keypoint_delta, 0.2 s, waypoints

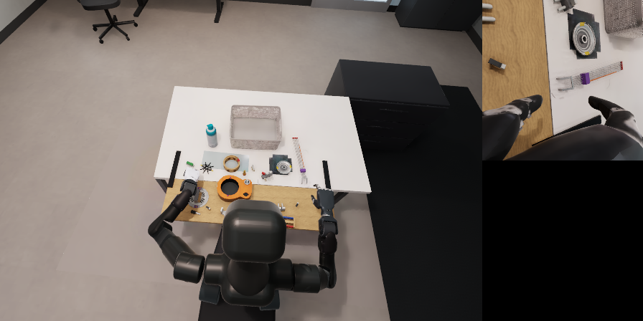R 394 1110 485, -27 72 64, 12 -63 76, 46, tips -17 88 169, -16 155 178, -33 104 137, -39 104 115, -53 104 115. L -255 1245 609, -1 100 -6, 26 6 96, 48, tips 42 101 150, 42 172 146, 50 116 106, 63 116 91, 86 113 82. Camera 1286, 2 86 52, 100 -2 0

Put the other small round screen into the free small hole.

R500500500500503497501497504t500500500i500499500 L502508500505500505500500494t500500500i500500500
